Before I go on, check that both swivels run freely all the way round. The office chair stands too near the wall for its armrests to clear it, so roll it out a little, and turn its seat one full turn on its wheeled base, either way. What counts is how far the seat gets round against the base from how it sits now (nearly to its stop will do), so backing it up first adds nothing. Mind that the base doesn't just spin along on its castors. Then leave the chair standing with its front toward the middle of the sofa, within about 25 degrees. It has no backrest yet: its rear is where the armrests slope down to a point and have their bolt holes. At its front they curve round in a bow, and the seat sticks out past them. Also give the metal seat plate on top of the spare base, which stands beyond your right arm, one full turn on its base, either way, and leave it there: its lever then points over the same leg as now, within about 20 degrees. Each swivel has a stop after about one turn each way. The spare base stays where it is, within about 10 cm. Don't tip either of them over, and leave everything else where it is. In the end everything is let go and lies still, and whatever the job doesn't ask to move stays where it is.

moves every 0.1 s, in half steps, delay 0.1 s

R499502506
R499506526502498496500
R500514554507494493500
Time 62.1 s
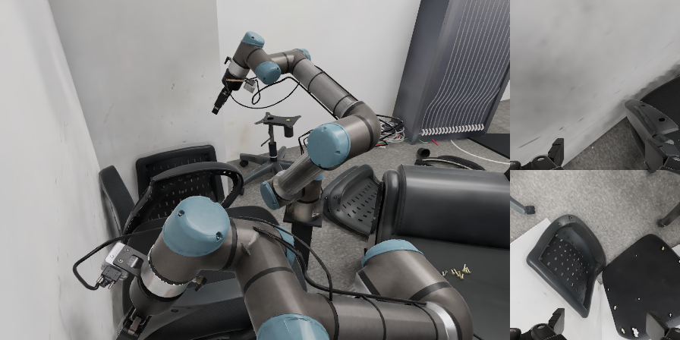C535 R461650563452587509480499402088 L442650336453588509522503597088

R502522591511490487500
R508532630516486484500
R516544667521480478500
R528558700523476472500
R541572728524472468500
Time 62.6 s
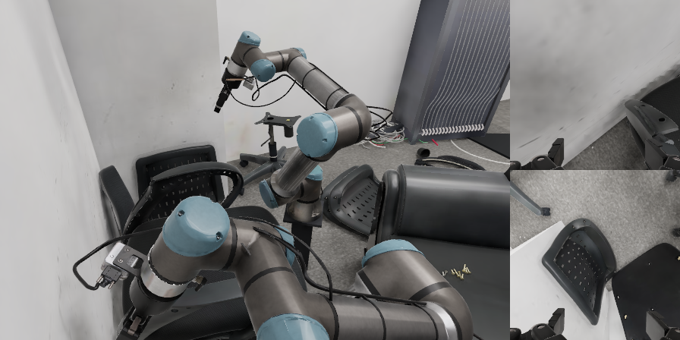C535 R462655580459590512487507401088 L442650336453588509522503597088

R559586748522468464500
R553570695515474472500
R568580703513472469500
R587592711512468467500
R611610732510464463500
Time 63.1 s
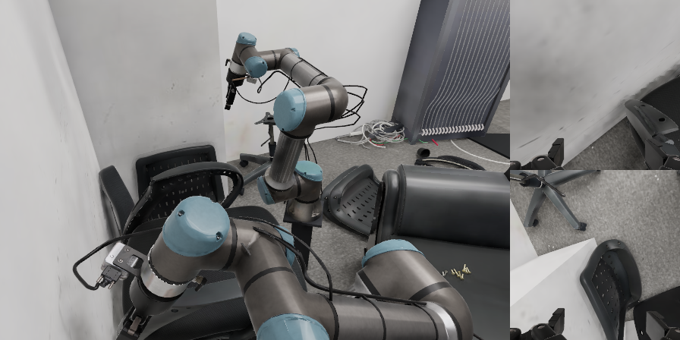C535 R470666613472595516504517402088 L442650336453588509522503597088

R594590686508470469500
R612602689506468468500
R628612687504466466500
R650626694500462466500
R622602650499470472500
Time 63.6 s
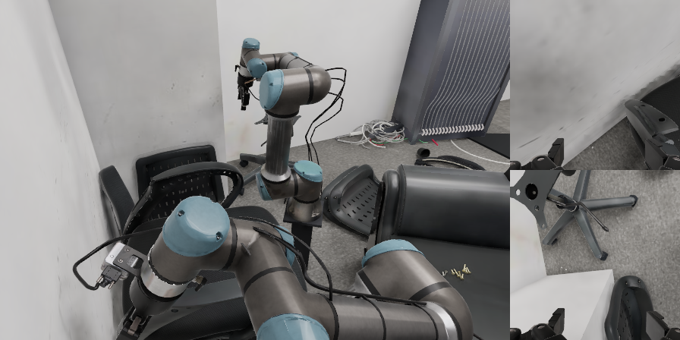C535 R487683643486598515524518405088 L442650336453588509522503597088

R633608644497468473500
R638610632495468473500
R647616629493468475500
R648616619491468475500
R638608602490472479500
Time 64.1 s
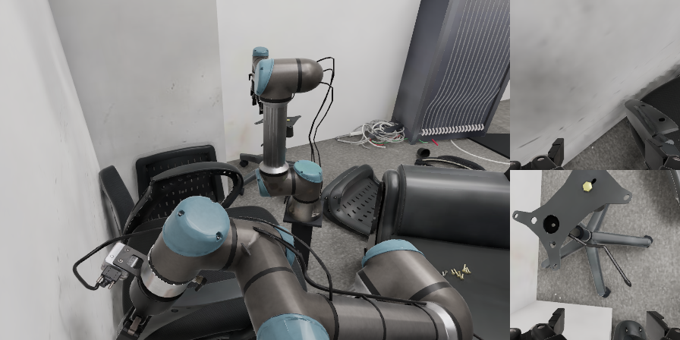C535 R508700664498599511542511410088 L442650336453588509522503597088

R618592579492476483500
R588568556493482487500
R558544537497488492500
R534524522498494496500
R517512512
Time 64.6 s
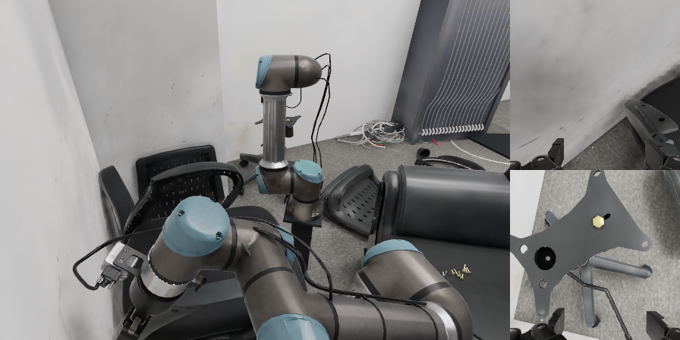C535 R522711673504600508551504414088 L442650336453588509522503597088

R509504507
R504502504
R504500502
hold
hold
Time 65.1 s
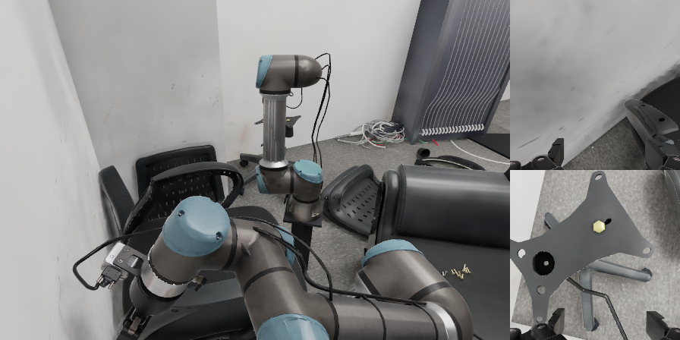C535 R523712674505600508552504415088 L442650336453588509522503597088

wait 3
R491506507498500500500
R484512516496500500500
R477516524494500497500
R475520525494500497500
R473522527492500497494
R471522529492500497494
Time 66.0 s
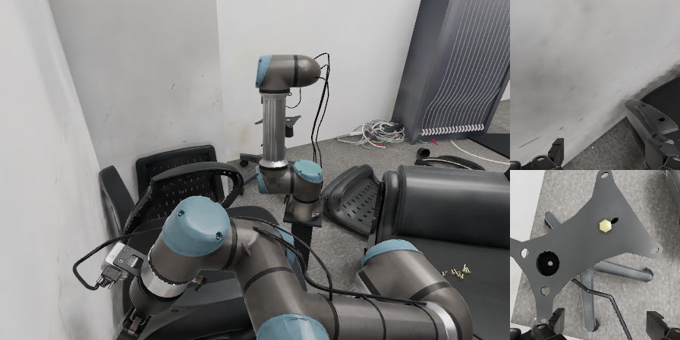C535 R521713677505600506552502415088 L442650336453588509522503597088

R471524529492500499494
R471522529492502499490
R471524529492502499494
R471524529492502497500
R471524529492500497500
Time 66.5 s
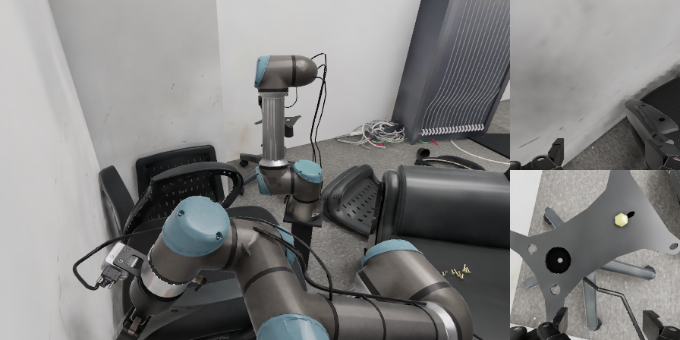C535 R517717682506600502551498414080 L442650336453588509522503597088

R471524529494500497500
R471524529494500497500
R471524529494500499500
R470524531492500499500
R473522529492500499500
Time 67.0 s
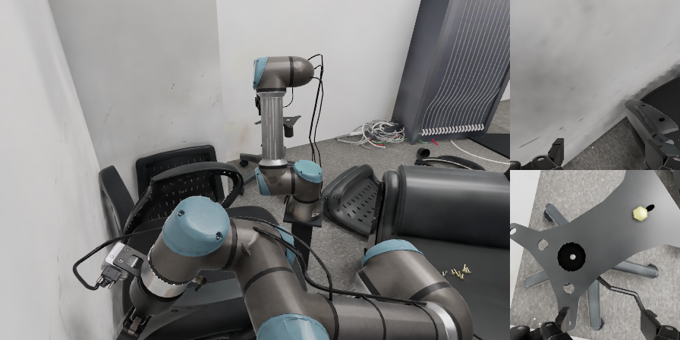C535 R512720687507600499551495414078 L442650336453588509522503597088

R471524529492502499494
R471526529492502497494
R471526527492502497494
R473526527494500497490
R480520520
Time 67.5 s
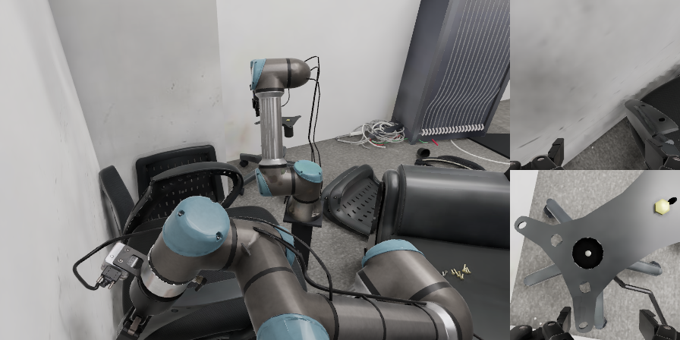C535 R508724691508600495551491414072 L442650336453588509522503597088

R484522516
R487524513
R489526509
R489528509
R491528507
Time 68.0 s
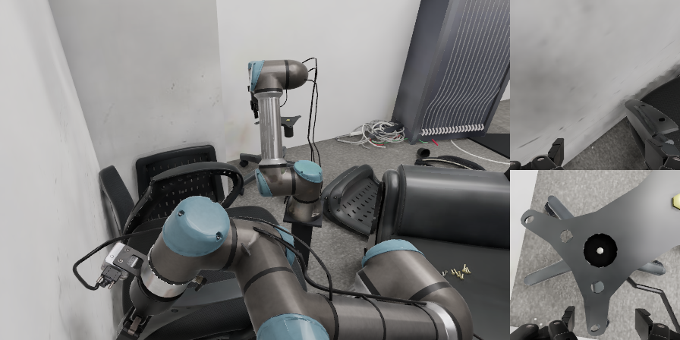C535 R506727693509599494551490415068 L442650336453588509522503597088

R491526507
R493522505
R496520504
R496518502
R498518500
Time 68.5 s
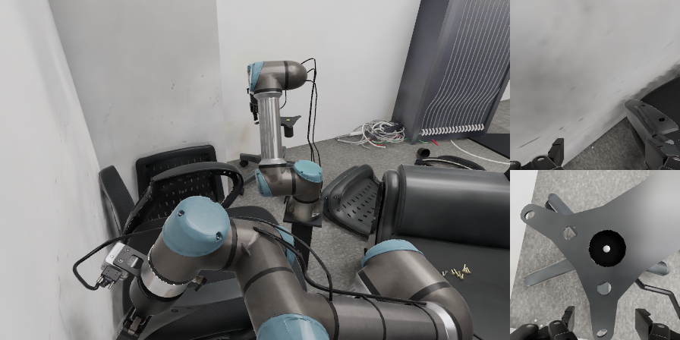C535 R506730694509599494551490415068 L442650336453588509522503597088

R498518498
R498518496
R498516496
R500516496
R500514496
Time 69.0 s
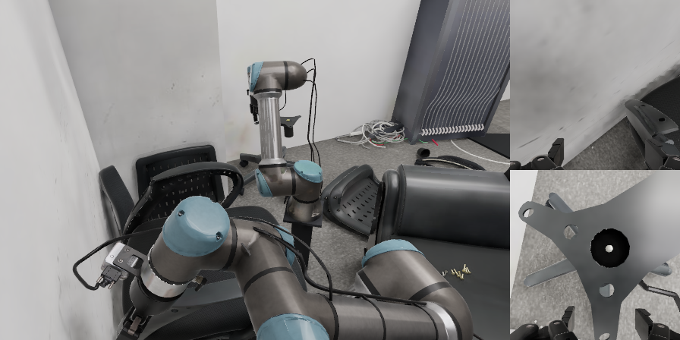C535 R506732695509599494551490415068 L442650336453588509522503597088

R500514496
R500512496
R500512496
R500512496
R500512496
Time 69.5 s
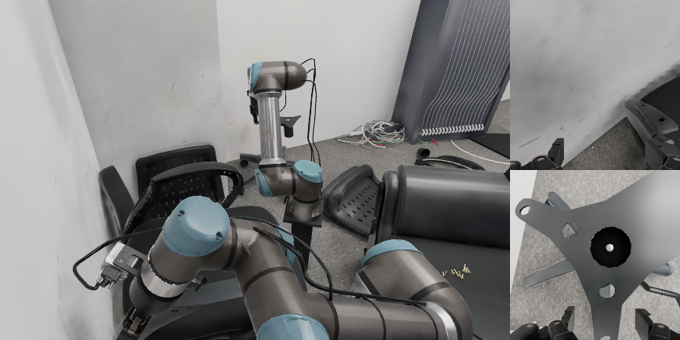C535 R506734694509599494551490415068 L442650336453588509522503597088

R500512496
R500512498
R500512498
R500512498
R500512496
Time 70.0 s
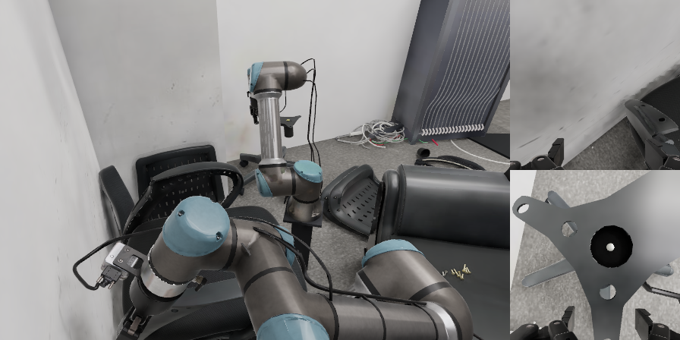C535 R506735695509599494551490415068 L442650336453588509522503597088

R500510496498500500460
R500508496498500500460
R500506496498500500460
R500504496
R500504498498500500460
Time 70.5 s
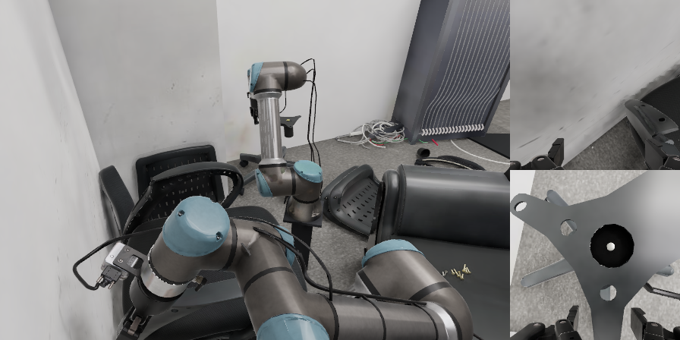C535 R506736694509599494551490415045 L442650336453588509522503597088

R500502498498500500460
R500502500500500500470
R500502500500500500470
R500502500500500500470
hold
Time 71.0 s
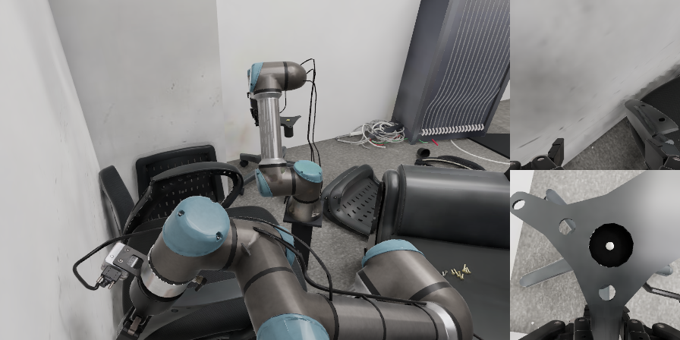C535 R506736694509599493551490415031 L442650336453588509522503597088

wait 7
R495502509502518500490
R492504519502534498490
R489504531504550496490
R486506537504560496490
R487506541504564496490
R489506543506568497490
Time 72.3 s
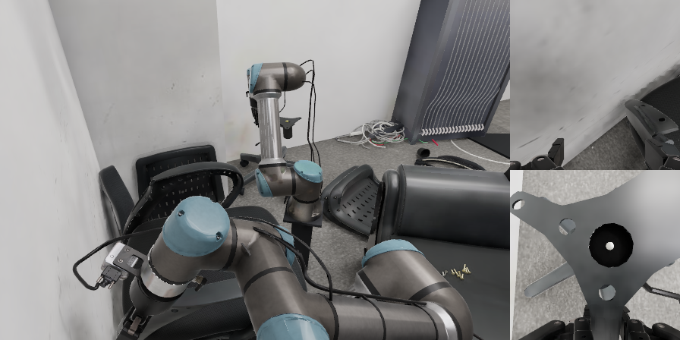C535 R505736698509599493532491406031 L442650336453588509522503597088

R493506544507568495490
R495506544507570495490
R499506544507570495490
R503504545505570494490
R507504545504570496490
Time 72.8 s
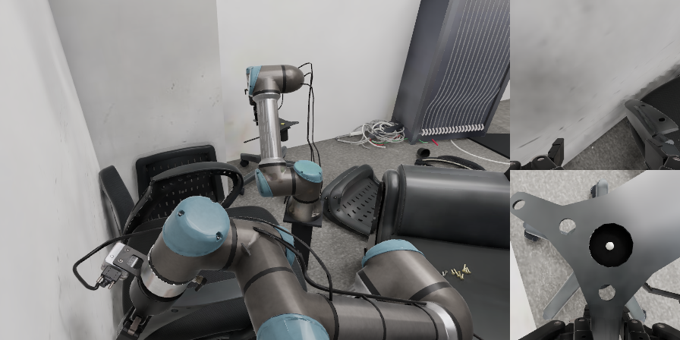C535 R504737705509599494496494400031 L442650336453588509522503597088

R511504544504568496490
R515504544506568497490
R517504542506568497490
R520504540507570495490
R524504539507570495490
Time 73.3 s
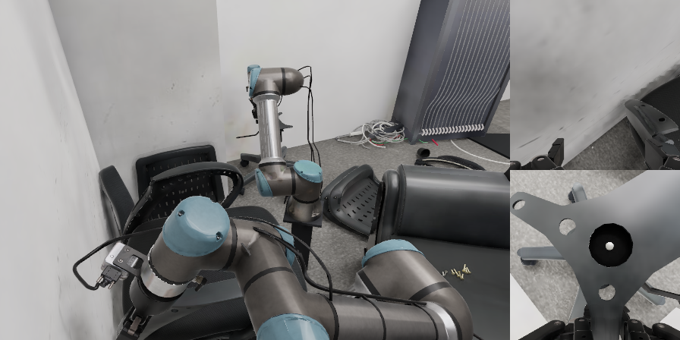C535 R506737712509599493461497408031 L442650336453588509522503597088

R526504537505570494490
R528502535505570494490
R533502532504570496490
R535502530506570497490
R537502528506570497490
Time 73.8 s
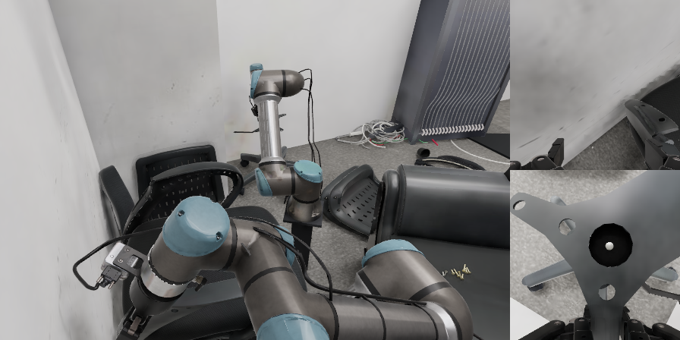C535 R510737717509599493431501428031 L442650336453588509522503597088

R537502526506570497490
R540502523507568495490
R542502519505568494490
R543502515505568494490
R545502513505570494490
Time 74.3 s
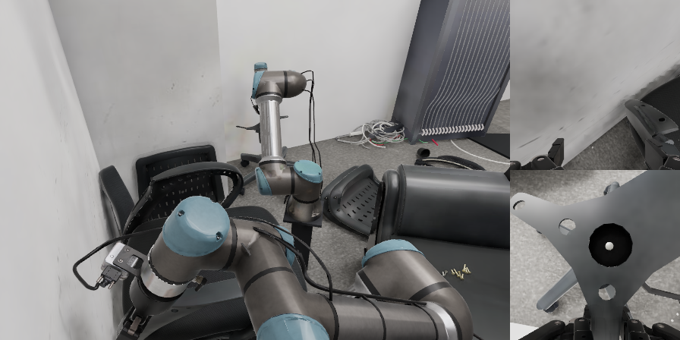C535 R516737721509599494410505457031 L442650336453588509522503597088

R545500509504570496490
R545500507504570496490
R546500503506570497490
R546500499506570497490
R547500495507570495490
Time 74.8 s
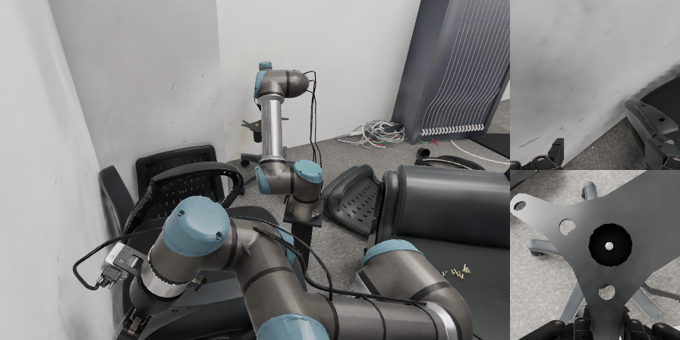C535 R523736722509599493401508492031 L442650336453588509522503597088

R545500491505570494490
R546500487505570494490
R544500485504568496490
R534500486504552496490
R530500485504548496490
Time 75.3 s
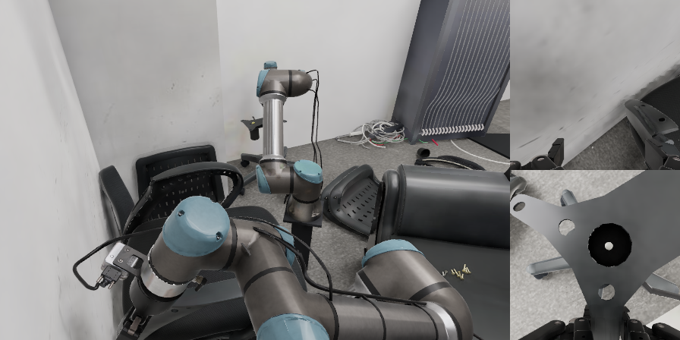C535 R530736721509599493405510528031 L442650336453588509522503597088

R528500483502546498490
R524500483502544498490
R524500483502542498490
R522500482502540498490
R520500482502538498490
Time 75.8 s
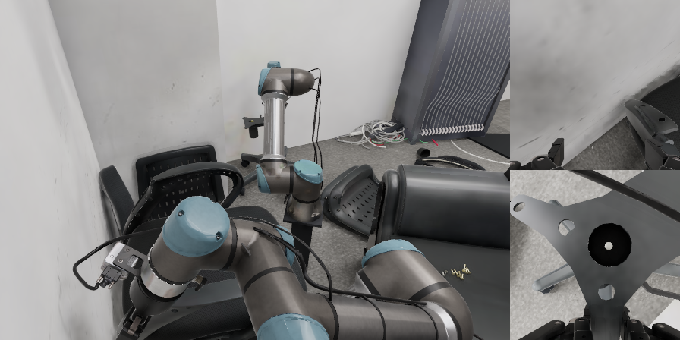C535 R534735719509599493413511549031 L442650336453588509522503597088

R518500482502536498490
R516500484502532498490
R514500483502530498490
R512502485502528498490
R510502485502524498490
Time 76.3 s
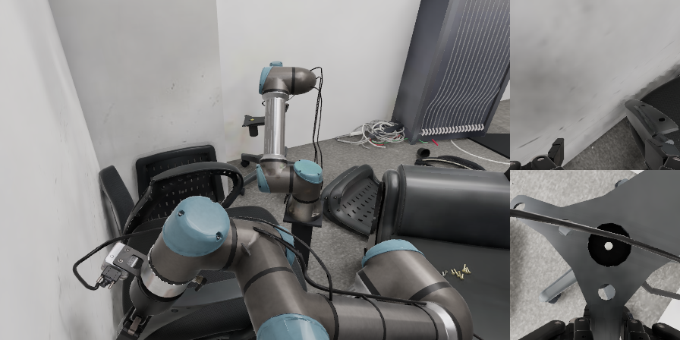C535 R536735717509599493423511563031 L442650336453588509522503597088

R509502487502522498490
R508502487502520498490
R505502489500518498490
R505502489500516500490
R505502489500514500490
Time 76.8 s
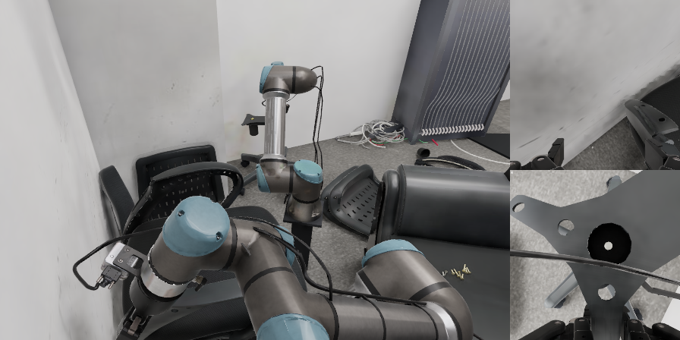C535 R538735716509599494431511571031 L442650336453588509522503597088

R503502488500514500490
R503502490500512500490
R503502490500512500490
R503502490500512500490
R503502490500512500490
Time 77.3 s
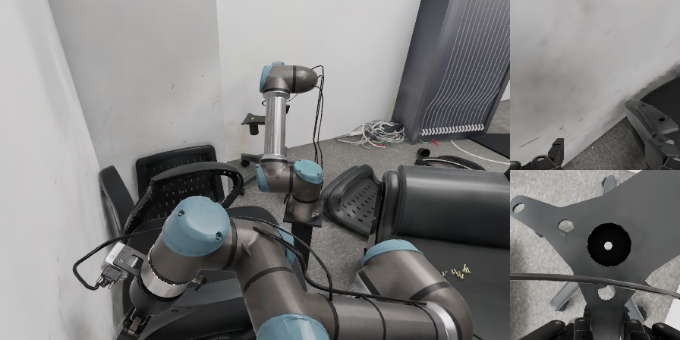C535 R539734715509599493435511576031 L442650336453588509522503597088

R503502490500514500490
R503502490500514500490
R503502490500514500490
R503502490502512498490
R501502490502510500490
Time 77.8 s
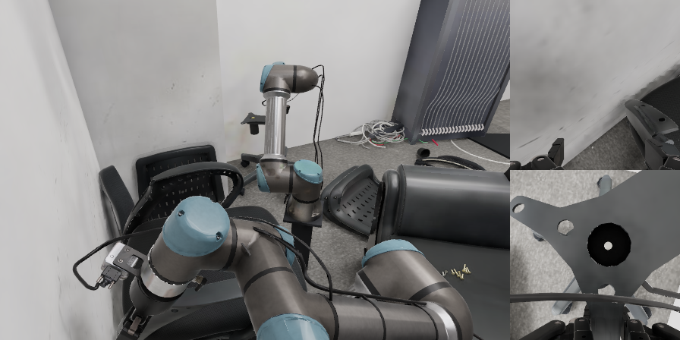C535 R539734714509599493441511580031 L442650336453588509522503597088

R501502492500506500490
R501502494
R500502496
R500502496
R498502496
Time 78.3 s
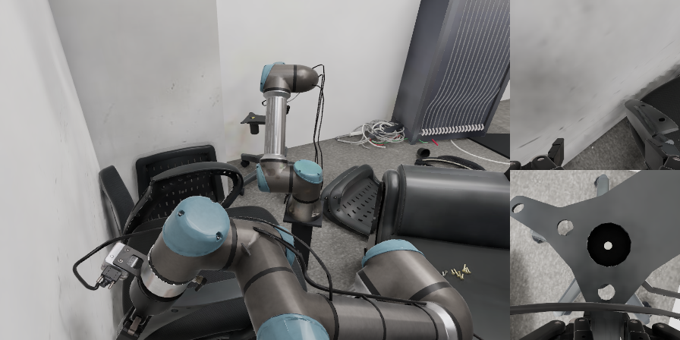C535 R540734713509599493443511581031 L442650336453588509522503597088

hold
hold
R503500488502518498490
R509500477502534498490
R512498467504550496490
R514498461504560496490
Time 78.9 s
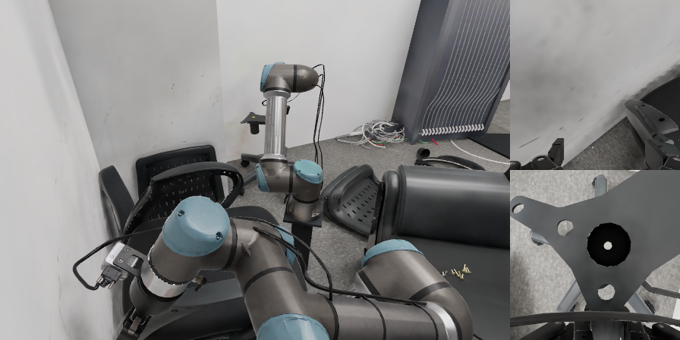C535 R540734712509599493450510586031 L442650336453588509522503597088

R513498457507566495490
R511498455507568495490
R507498453507568495490
R506498450506570497490
R502498450506570497490
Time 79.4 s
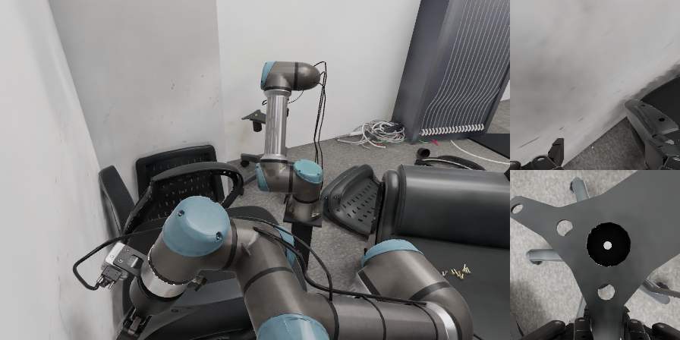C535 R542734706509599493482508598031 L442650336453588509522503597088

R498498449506570497490
R493498451504570496490
R489498451504568496490
R487498452504568496490
R483498454507568495490
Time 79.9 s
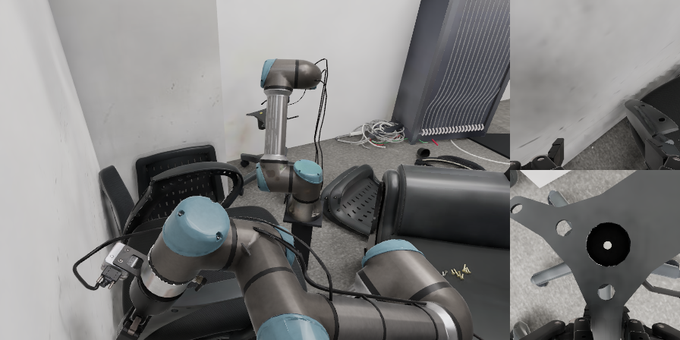C535 R542733698509599493518505598031 L442650336453588509522503597088

R479498455507570495490
R477500455507570495490
R474500459507570495490
R472500459507570495490
R468500462507568495490
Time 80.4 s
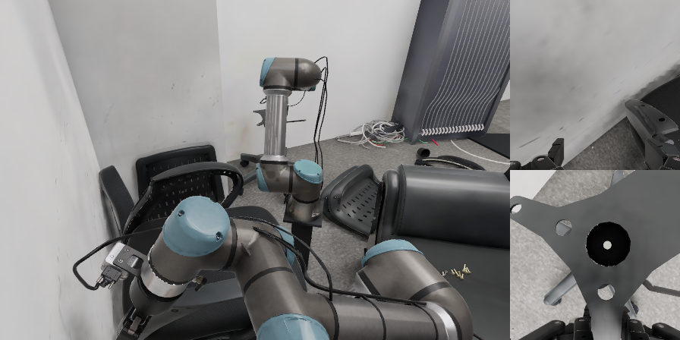C535 R539733692509599493552501585031 L442650336453588509522503597088

R466500464506568497490
R464500466506568497490
R461500470506570497490
R459500471506570497490
R456502475507570495490
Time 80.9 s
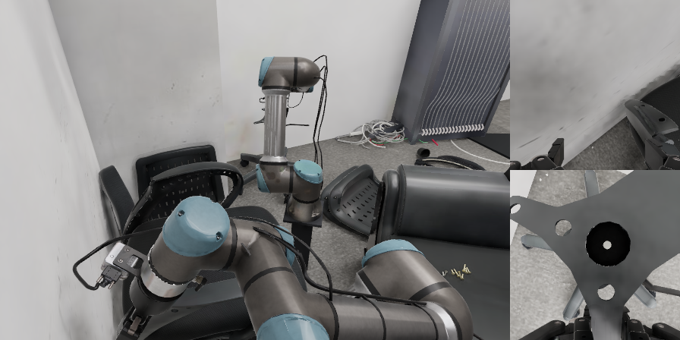C535 R534733687509599493579497561031 L442650336453588509522503597088

R456502479507570495490
R454502481507568495490
R453502485507568495490
R453502487507568495490
R453502491506570497490
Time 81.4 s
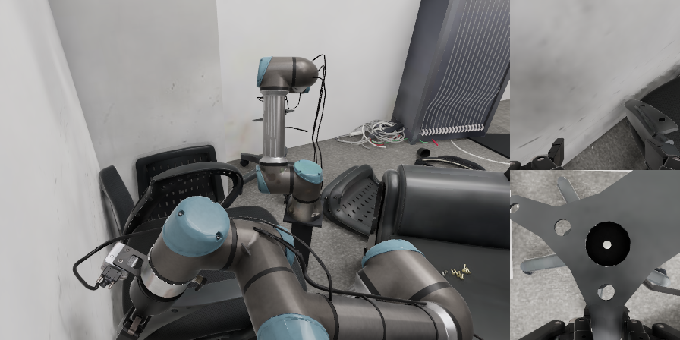C535 R527734684509599493595493529031 L442650336453588509522503597088

R453502493506570497490
R452502497506570497490
R452502501507570495490
R451504507507568495490
R453504511507568495490
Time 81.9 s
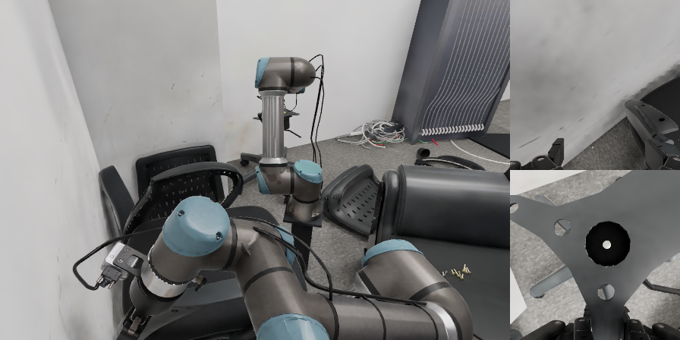C535 R521734684509599493599491493031 L442650336453588509522503597088

R452504515507568495490
R456504515507568495490
R464502514506552497490
R468502515504550496490
R472502515504546496490
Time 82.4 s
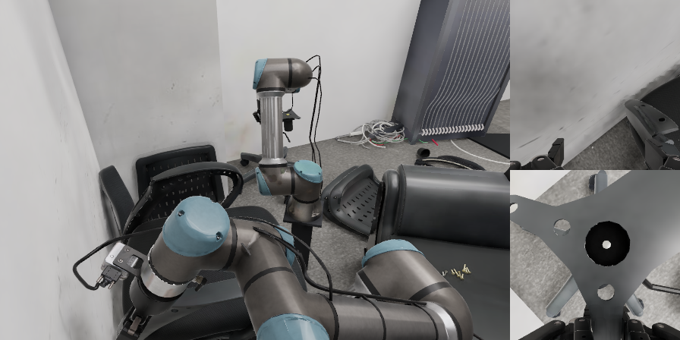C535 R514735686509599493591489461031 L442650336453588509522503597088

R474502515504544498490
R474502517504542498490
R476502517504540498490
R478502518504538498490
R480502516504534498490
